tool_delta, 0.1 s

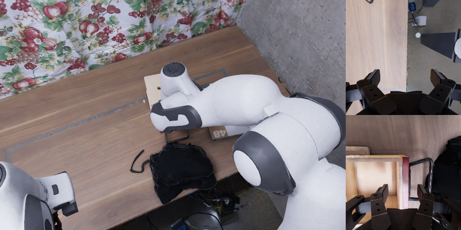R 2 958 515, 0 100 0, 26 0 -97, 51. L -292 729 111, -1 100 -1, 41 0 -91, 85. Camera 1043, 0 87 49, 100 0 0

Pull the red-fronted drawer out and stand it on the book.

R500500500500500500460
